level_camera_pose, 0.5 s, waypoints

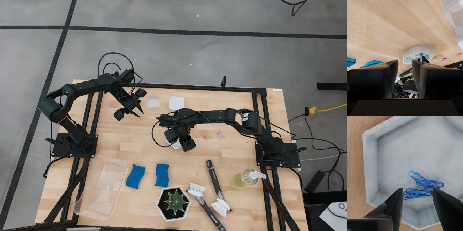R 61 1021 320, 1 100 0, -39 1 92, 30. L -150 951 412, 59 71 -39, 67 -15 73, 19. Camera 1052, 2 92 39, 100 -2 0
R515755330501600500461501592030 L463738353559571461567485573019

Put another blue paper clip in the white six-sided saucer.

R525749330501600500468501595045 L463738353559571460567485573020
